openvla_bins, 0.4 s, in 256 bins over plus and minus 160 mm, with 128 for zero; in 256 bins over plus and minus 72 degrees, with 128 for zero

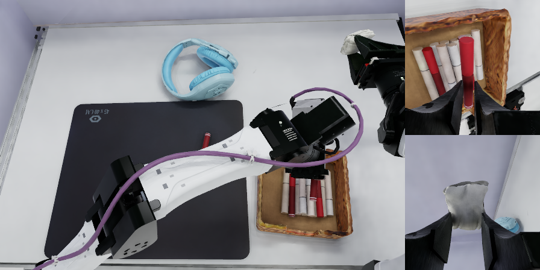R 339 -194 683, -4 -83 55, 2 55 84, 37. L 238 79 669, 51 15 84, 86 -1 -52, 13. Camera 737, -4 -44 -89

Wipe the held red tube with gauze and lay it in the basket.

126 128 129 128 128 127 0 126 138 142 127 124 130 0
